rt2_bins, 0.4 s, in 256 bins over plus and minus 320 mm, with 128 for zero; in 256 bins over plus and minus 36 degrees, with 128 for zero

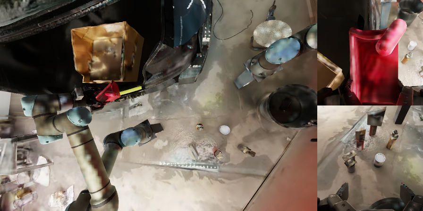R -449 -419 499, 12 58 -81, 99 -7 10, 87. L 240 415 832, -3 -53 -85, -100 9 -2, 66. Camera -86 63 1444, 21 19 -96, -47 -84 -27

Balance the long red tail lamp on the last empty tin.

0 128 128 128 128 128 128 0 113 101 127 136 140 56 178
